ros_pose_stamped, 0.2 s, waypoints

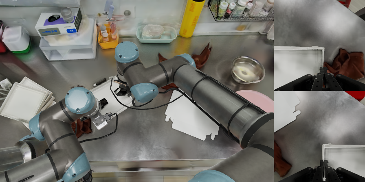R 411 97 134, 2 1 -100, -66 75 -1, 4. L 310 227 134, 25 6 -97, -64 76 -12, 3. Camera 15 33 942, 45 3 -89, 9 -100 1
right_pose: {position: {x: 0.4111, y: 0.0973, z: 0.1344}, orientation: {x: -0.353, y: 0.936, z: 0.001, w: 0.012}}
right_gripper: {position: 0.0038}
left_pose: {position: {x: 0.3102, y: 0.2271, z: 0.1336}, orientation: {x: -0.349, y: 0.928, z: -0.014, w: 0.130}}
left_gripper: {position: 0.0032}

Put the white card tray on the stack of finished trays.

right_pose: {position: {x: 0.4057, y: 0.1969, z: 0.1382}, orientation: {x: -0.369, y: 0.929, z: -0.003, w: 0.029}}
right_gripper: {position: 0.0001}
left_pose: {position: {x: 0.2997, y: 0.3219, z: 0.1348}, orientation: {x: -0.364, y: 0.920, z: -0.013, w: 0.147}}
left_gripper: {position: 0.0000}
